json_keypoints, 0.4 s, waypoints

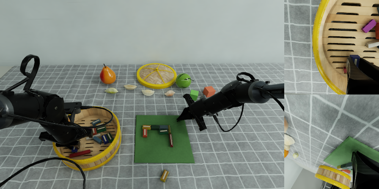R 382 -130 19, 10 60 -79, -89 -30 -34, 0. L 262 243 45, 9 1 -100, 7 -100 0, 14. Camera 4 27 507, 73 -1 -68, -1 -100 0
{"right": {"points": [370.1, -202.3, 114.4, 390.7, -127.1, 22.7, 372.9, -133.1, 15.9]}, "left": {"points": [251.4, 242.1, 164.3, 263.1, 226.2, 44.7, 260.5, 260.6, 44.8]}}

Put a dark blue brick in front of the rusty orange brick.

{"left": {"points": [260.3, 182.3, 223.8, 271.5, 168.4, 104.2, 270.1, 197.1, 104.2]}}
